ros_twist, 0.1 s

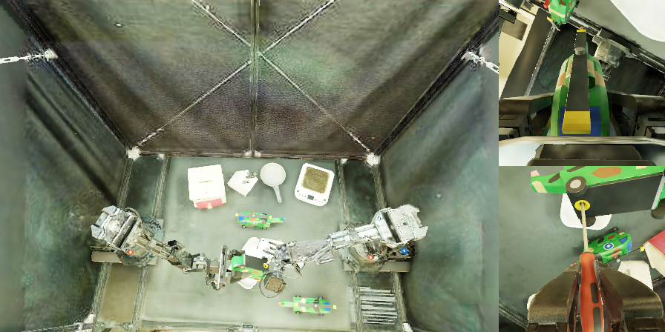R -66 -82 252, 12 18 -98, 31 92 21, 13. L -107 1 180, -3 -99 -10, 90 2 -44, 52. Camera -216 -3 1244, 43 1 -90, 3 -100 0

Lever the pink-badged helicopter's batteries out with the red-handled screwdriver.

right_twist: {linear: {x: 0.055, y: -0.058, z: 0.111}, angular: {x: -0.01, y: 0.05, z: -0.04}}
right_gripper: {position: 0.000}
left_twist: {linear: {x: -0.017, y: -0.001, z: 0.013}, angular: {x: -0.04, y: -0.02, z: -0.03}}
left_gripper: {position: 0.011}
